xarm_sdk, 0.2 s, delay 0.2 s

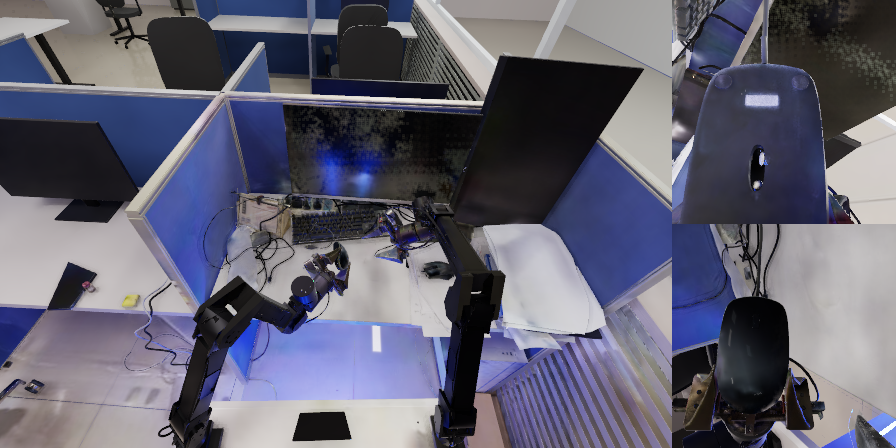R 442 -147 208, 11 82 -57, -14 -55 -82, 87. L 425 -61 171, 80 -60 10, 24 46 86, 60. Camera -120 -9 893, 69 -3 -72, -2 -100 3
right.set_servo_cartesian([442.4, -147.0, 208.2, -124.5, 3.3, -9.9])
right.set_gripper_position(842)
left.set_servo_cartesian([425.4, -61.5, 171.4, 83.6, 30.4, 50.0])
left.set_gripper_position(582)

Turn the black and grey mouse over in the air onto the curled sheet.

right.set_servo_cartesian([447.0, -135.8, 212.3, -122.5, 6.3, -12.7])
right.set_gripper_position(850)
left.set_servo_cartesian([424.4, -62.4, 179.3, 81.9, 30.6, 48.7])
left.set_gripper_position(290)
